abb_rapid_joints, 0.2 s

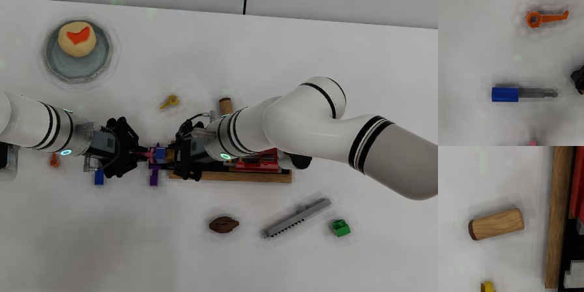R joints 69 112 33 46 96 -43 -53, 324 95 36, -1 50 -86, -100 -2 0, 22. L joints -30 -91 -63 -70 -77 65 69, 323 151 41, 1 -50 -87, 100 2 0, 6. Camera 159 19 910, 21 1 -98, 5 -100 0
T_ROB_R: MoveAbsJ [69.0,112.2,32.9,46.2,96.0,-42.7,-52.6], vmax, fine, tool0;
T_ROB_R: g_MoveTo 21.8;
T_ROB_L: MoveAbsJ [-29.6,-91.3,-62.7,-70.4,-76.7,64.8,69.0], vmax, fine, tool0;
T_ROB_L: g_MoveTo 5.9;

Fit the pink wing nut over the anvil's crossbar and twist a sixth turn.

T_ROB_R: g_MoveTo 11.3;
T_ROB_L: MoveAbsJ [-30.1,-92.1,-62.3,-70.6,-76.2,64.5,68.1], vmax, fine, tool0;
T_ROB_L: g_MoveTo 0.0;
